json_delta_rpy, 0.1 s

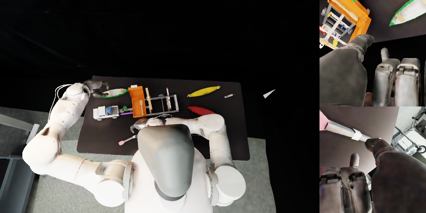R 256 216 46, -42 35 -84, -82 -55 18, 25, tips -43 -80 193, -38 -114 196, -20 -80 98, 0 -81 92, 18 -88 81. L 489 388 220, 3 -34 -94, 99 13 -2, 26, tips -42 79 190, -39 117 196, -16 79 100, 3 80 94, 21 85 83. Camera 67 45 1156, 34 1 -94, 4 -100 0

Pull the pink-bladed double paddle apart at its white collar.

{"right": {"position": {"x": -0.7, "y": -1.0, "z": -6.4}, "grip": 0.29}, "left": {"grip": 0.31}}
